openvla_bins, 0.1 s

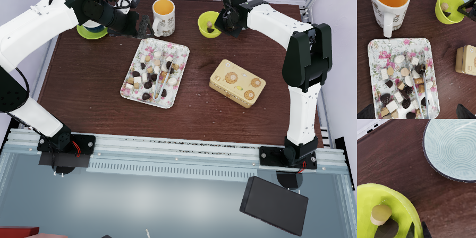R 186 -377 883, -6 -24 97, 89 44 16, 8. L -126 -283 702, 46 -3 89, 87 24 -44, 94. Camera 780, 1 -34 -94

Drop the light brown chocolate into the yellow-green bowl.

128 129 130 127 128 128 6 128 128 128 128 128 128 255
